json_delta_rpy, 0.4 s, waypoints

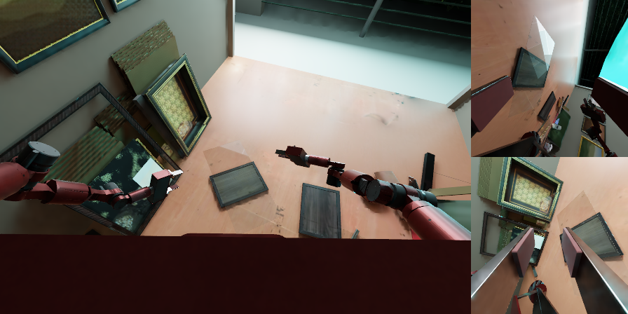R 691 -241 430, 51 73 -45, 11 -58 -81, 33. L 553 290 378, 64 -56 -53, 40 -34 85, 92. Base. Camera 95 0 1266, 56 -1 -83, 1 -100 1

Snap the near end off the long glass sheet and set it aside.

{"right": {"position": {"x": 2.3, "y": 10.2, "z": -16.4}, "rotation": {"roll": 3.5, "pitch": 1.1, "yaw": 1.0}, "grip": 0.33}, "left": {"position": {"x": 4.9, "y": 4.2, "z": -24.1}, "rotation": {"roll": -0.7, "pitch": -0.9, "yaw": 0.4}}, "base": {"forward": -0.2, "left": 0.0, "turn_left": 0.0}}
